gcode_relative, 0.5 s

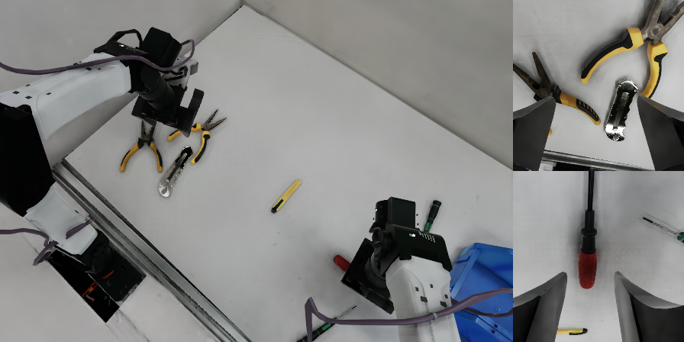R 331 -140 45, -1 -18 -98, -100 -8 2, 51. L 328 391 67, 22 8 -97, 33 -94 -1, 89. Camera 155 -24 759, 28 24 -93, 63 -77 -1

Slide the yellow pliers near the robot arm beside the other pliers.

T1 G91 G1 X0.0 Y0.0 Z0.0 A0.0 B0.0 C0.0 S50.5
T2 G91 G1 X-35.8 Y23.3 Z-10.4 A-1.1 B2.2 C9.1 S88.7
